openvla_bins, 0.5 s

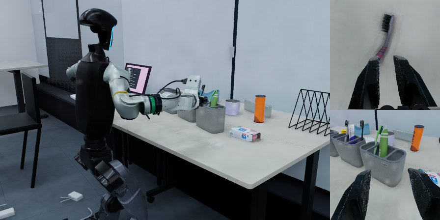R 137 -41 1183, 44 -9 89, 89 13 -43, 45. L -313 -71 1753, 27 69 67, 89 10 -45, 15. Camera 450, -1 -96 -27

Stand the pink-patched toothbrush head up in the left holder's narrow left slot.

128 128 128 128 128 128 141 139 121 144 120 139 135 108
